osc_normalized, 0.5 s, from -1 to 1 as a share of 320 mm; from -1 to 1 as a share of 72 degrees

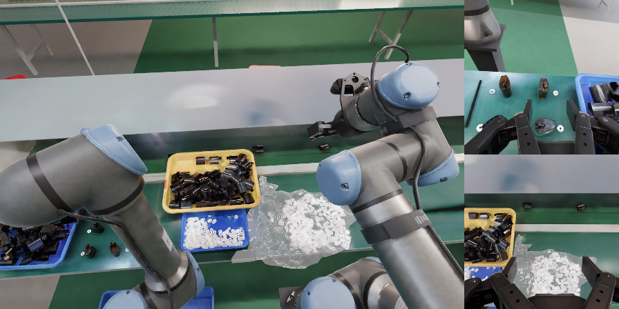R 372 -304 413, 49 2 -87, 3 -100 -1, 87. L 313 478 99, -77 10 -63, 1 99 14, 50. Camera -89 -11 908, 64 -3 -77, -6 -100 -1

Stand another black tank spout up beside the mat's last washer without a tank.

[0.000, 0.000, 0.000, 0.000, 0.000, 0.000, -1.00, 0.022, -0.011, 0.082, 0.045, -0.208, 0.031, -0.15]
